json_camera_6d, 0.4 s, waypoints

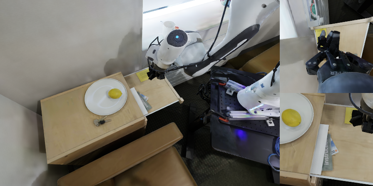R 95 -121 785, -10 21 97, 30 94 -17, 32. Camera 736, 1 -49 -87
{"arm": {"position": [0.095, -0.121, 0.785], "rotation": [0.949, -0.272, 0.160, 0.298, 0.939, -0.172], "gripper": 0.032}}

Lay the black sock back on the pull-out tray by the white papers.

{"arm": {"position": [0.099, -0.014, 0.829], "rotation": [0.910, -0.361, 0.207, 0.395, 0.905, -0.158], "gripper": 0.000}}
